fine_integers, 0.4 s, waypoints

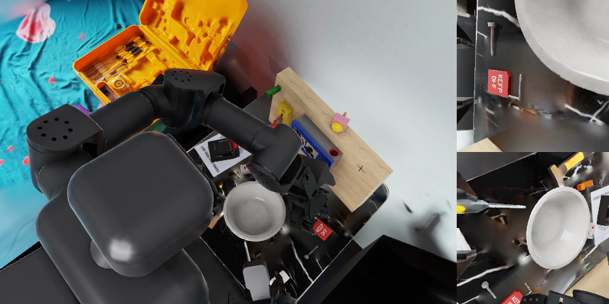R 198 -154 93, 47 43 -77, 83 -52 21, 53. L 410 -141 73, 10 -51 -86, 99 16 2, 55. Camera 33 -205 1086, 30 34 -89, 75 -66 0
19789,-15364,9314,-24289,-14530,-9995,5292,40957,-14066,7273,17438,20333,-4658,5480

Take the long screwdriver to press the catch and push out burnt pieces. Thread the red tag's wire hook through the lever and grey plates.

17930,-16144,8148,-24104,-15065,-9531,5304,41290,-14972,6854,18097,19911,-4378,5601
